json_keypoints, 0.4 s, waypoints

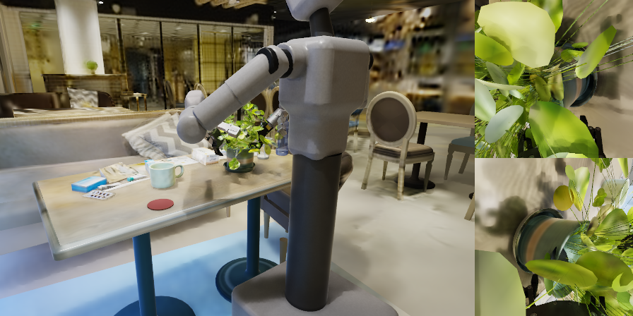R 407 -55 115, 30 67 -68, 20 65 73, 70. L 441 73 111, 17 -64 -75, -19 73 -66, 69. Camera -632 870 433, 75 -61 -27, -63 -77 0
{"right": {"points": [371.1, -135.8, 196.0, 398.5, -84.6, 81.8, 416.3, -26.2, 147.4]}, "left": {"points": [421.0, 149.4, 201.3, 433.0, 105.1, 81.9, 449.7, 40.7, 140.3]}}

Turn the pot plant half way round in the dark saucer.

{"right": {"points": [340.2, -119.9, 193.0, 366.2, -69.1, 78.2, 393.4, -14.1, 144.1]}, "left": {"points": [450.3, 128.2, 201.1, 464.6, 83.7, 81.8, 471.0, 16.8, 141.3]}}
